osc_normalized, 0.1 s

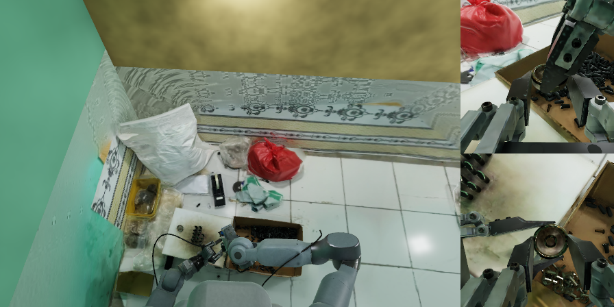R 364 33 193, 32 19 -93, 51 -86 0, 33. L 364 36 187, 64 -75 -19, -76 -65 0, 32. Camera 53 -2 1568, 49 3 -87, 5 -100 0

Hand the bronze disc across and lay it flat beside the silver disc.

[-0.003, -0.001, -0.002, -0.001, 0.003, 0.000, 0.99, 0.003, 0.001, -0.006, 0.000, 0.004, 0.008, 1.00]
